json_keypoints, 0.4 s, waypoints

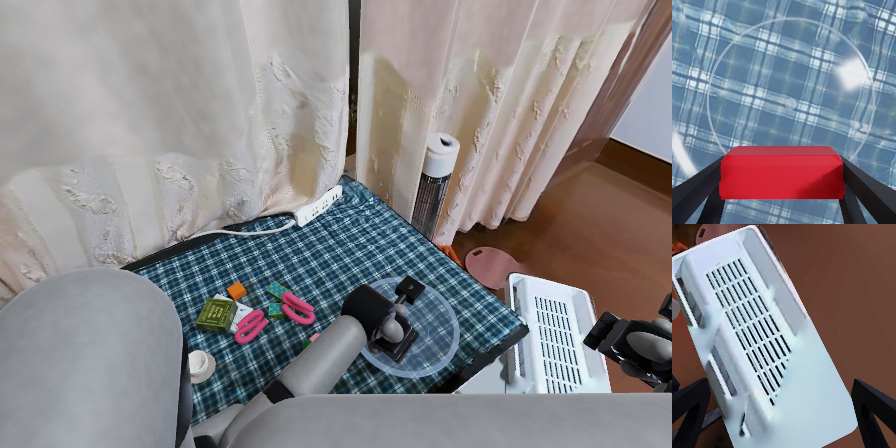R 315 -445 107, 43 -45 -79, -72 -69 0, 89. L 388 -44 28, 30 -27 -92, -68 -73 0, 65. Base. Camera 65 60 681, 71 1 -71, 0 -100 -1
{"right": {"points": [263.8, -391.2, 201.7, 354.2, -407.0, 107.0, 275.8, -482.7, 107.5]}, "left": {"points": [352.8, -11.5, 138.1, 359.4, -74.8, 27.8, 416.9, -12.7, 28.2]}, "base": [0.0, 0.0, 0.000]}

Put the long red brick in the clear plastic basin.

{"right": {"points": [263.7, -391.2, 201.5, 354.1, -407.0, 107.0, 275.7, -482.7, 107.5]}, "left": {"points": [352.8, -12.3, 138.3, 354.2, -81.4, 28.3, 422.0, -8.2, 28.5]}, "base": [-0.1, 0.2, 0.000]}
